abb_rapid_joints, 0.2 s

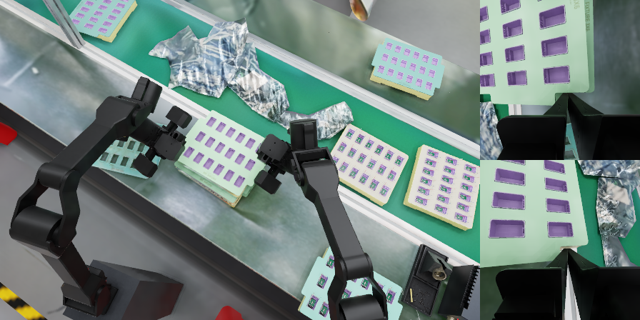R joints 31 135 117 -36 -14 -46, 493 34 92, 37 50 -78, 93 -23 29, 0. L joints 4 110 86 -56 21 109, 405 275 91, 20 -35 -92, -93 23 -29, 0. Camera 141 3 855, 36 13 -92, 37 -93 2
T_ROB_R: MoveAbsJ [30.5,134.8,117.3,-36.1,-13.7,-46.2], vmax, fine, tool0;
T_ROB_R: g_MoveTo 0.0;
T_ROB_L: MoveAbsJ [4.2,110.1,86.4,-55.7,21.2,109.0], vmax, fine, tool0;
T_ROB_L: g_MoveTo 0.0;

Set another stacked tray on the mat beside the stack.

T_ROB_R: MoveAbsJ [31.7,134.4,120.3,-39.2,-15.0,-46.2], vmax, fine, tool0;
T_ROB_L: MoveAbsJ [3.5,109.4,88.9,-58.3,22.4,109.1], vmax, fine, tool0;
